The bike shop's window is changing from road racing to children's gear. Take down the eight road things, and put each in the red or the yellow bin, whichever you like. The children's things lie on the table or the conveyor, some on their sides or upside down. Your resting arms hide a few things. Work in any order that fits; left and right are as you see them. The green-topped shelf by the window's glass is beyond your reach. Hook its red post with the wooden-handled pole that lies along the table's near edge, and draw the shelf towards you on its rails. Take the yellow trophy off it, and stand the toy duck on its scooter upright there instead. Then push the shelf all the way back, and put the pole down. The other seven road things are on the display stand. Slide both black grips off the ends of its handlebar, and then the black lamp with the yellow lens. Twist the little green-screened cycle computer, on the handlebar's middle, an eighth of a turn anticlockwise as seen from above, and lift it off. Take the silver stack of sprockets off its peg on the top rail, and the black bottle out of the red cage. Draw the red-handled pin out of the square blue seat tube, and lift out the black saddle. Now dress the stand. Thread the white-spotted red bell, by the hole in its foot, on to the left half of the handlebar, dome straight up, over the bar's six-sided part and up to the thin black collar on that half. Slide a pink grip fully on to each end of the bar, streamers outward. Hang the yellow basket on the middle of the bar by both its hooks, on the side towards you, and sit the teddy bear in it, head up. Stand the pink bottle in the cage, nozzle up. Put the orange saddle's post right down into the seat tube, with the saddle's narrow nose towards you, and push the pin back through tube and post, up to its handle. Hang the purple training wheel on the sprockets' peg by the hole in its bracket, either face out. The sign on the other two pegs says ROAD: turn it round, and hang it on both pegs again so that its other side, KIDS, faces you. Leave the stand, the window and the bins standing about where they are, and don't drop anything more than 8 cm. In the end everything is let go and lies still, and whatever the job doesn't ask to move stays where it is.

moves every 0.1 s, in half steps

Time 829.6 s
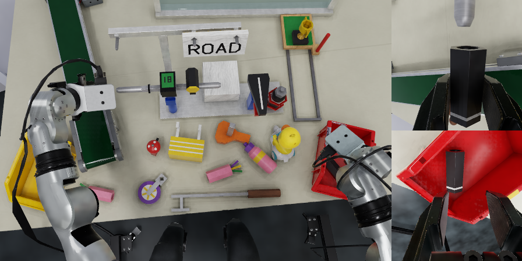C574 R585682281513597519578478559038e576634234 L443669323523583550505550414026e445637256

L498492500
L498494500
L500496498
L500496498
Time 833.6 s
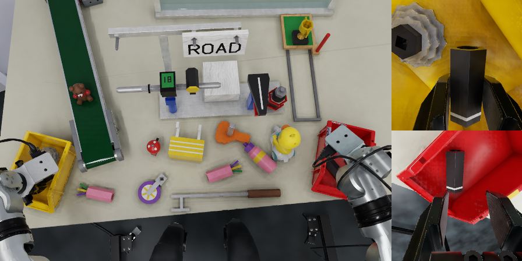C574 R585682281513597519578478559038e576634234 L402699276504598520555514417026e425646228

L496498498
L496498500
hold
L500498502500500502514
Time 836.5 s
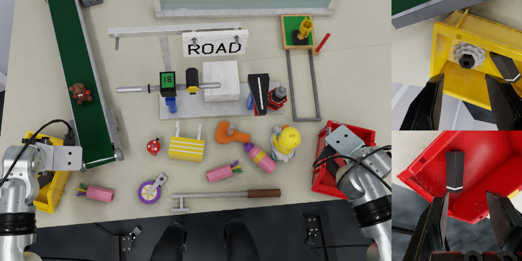C574 R585682281513597519578478559038e576634234 L415677289481594528490527404039e425639230

L558482541513544523500e504492510
L566480539513546521500
L574484539513546521500
L592476544519552521500
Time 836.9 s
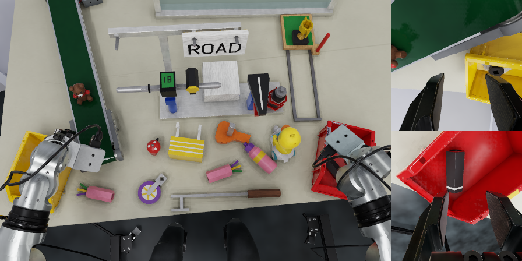C574 R585682281513597519578478559038e576634234 L427675295480590539461529413039e426638232

L600472545523554521500
L618464543529558521500
L632460544535560522500
L642454541541558520500
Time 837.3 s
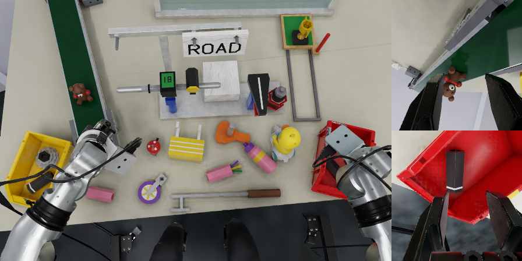C574 R585682281513597519578478559038e576634234 L447671302487580558431534437039e428641237

L644450539545554518500
L637448532547546514500
L631448526548542510500
L623446522548534504500
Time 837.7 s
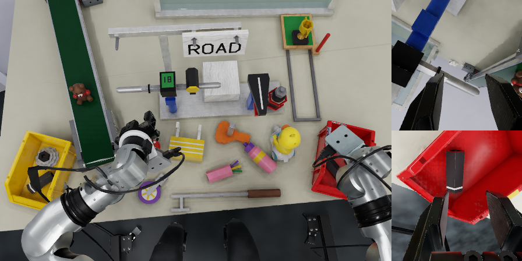C574 R585682281513597519578478559038e576634234 L471665307501563577414540468039e434645245

L623444520548532500500
L611446521546524496500
L599446523544518494500
L575452525538508494500
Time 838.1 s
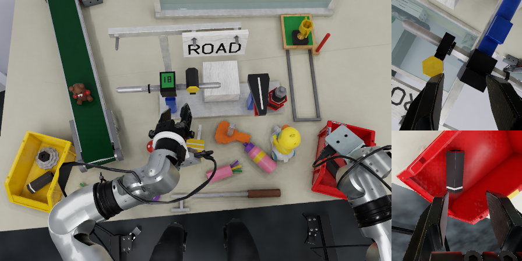C574 R585682281513597519578478559038e576634234 L490659310514544589412546491039e442649252

L557458529534500494500
L527470521522498495500
L514476511514500497500
L504478504508500498500
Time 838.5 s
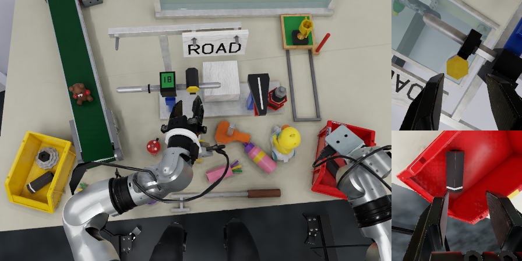C574 R585682281513597519578478559038e576634234 L495657313514535593413548495039e446651255

L506480502508500498500
L506482502508500498500
L508482500506502496500
L506486500
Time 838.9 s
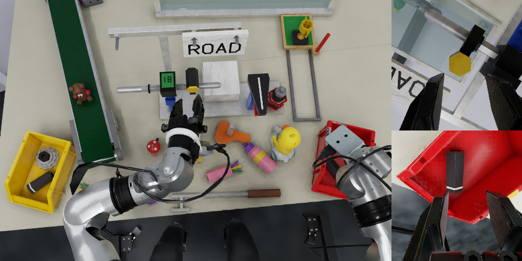C574 R585682281513597519578478559038e576634234 L495656314513533593413548495039e447651255

L504490500
L504492500
L502496500
hold
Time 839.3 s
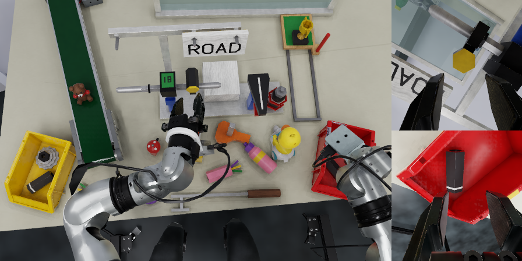C574 R585682281513597519578478559038e576634234 L495655314514532594413549496039e447651255

hold
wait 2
L501506514
L503510526
L501510526
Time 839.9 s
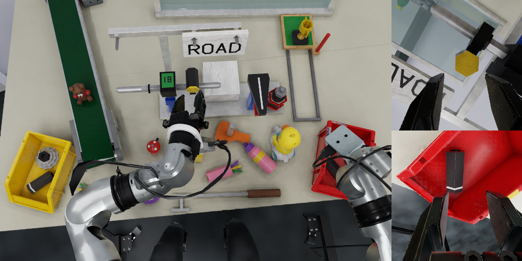C574 R585682281513597519578478559038e576634234 L496655316515532594414550497039e448651256

L499512524
L501512522
L503512522
L501510516
